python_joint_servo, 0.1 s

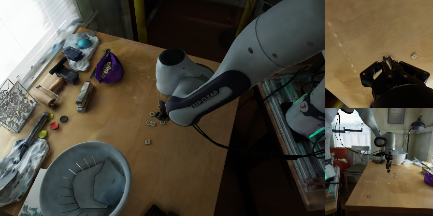R joints 31 33 -36 -129 38 151 12, 524 -73 38, 0 0 -100, 72 69 0, 17. Camera 586 342 821, -4 -50 -86, -100 10 0
arm.servo_j([0.544, 0.569, -0.623, -2.243, 0.667, 2.634, 0.218])
arm.gripper.move(0.017)

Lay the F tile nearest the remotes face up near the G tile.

arm.servo_j([0.635, 0.568, -0.703, -2.308, 0.768, 2.639, 0.640])
arm.gripper.move(0.000)
